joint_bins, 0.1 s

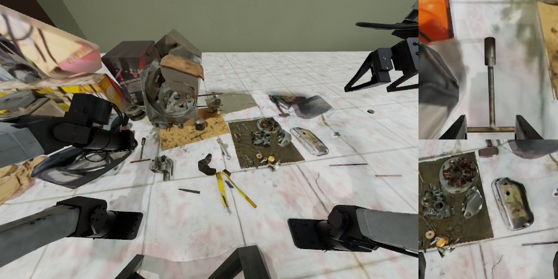R joints -13 78 100 -84 -6 -11, 279 -375 315, 48 1 -88, 0 -100 -1, 98. L joints -5 58 34 -36 -9 -15, 251 332 97, 51 10 -86, 20 -98 0, 37. Camera -13 4 464, 62 4 -78, 4 -100 -2

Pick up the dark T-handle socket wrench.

128 128 128 128 128 128 255 128 128 125 132 127 129 96
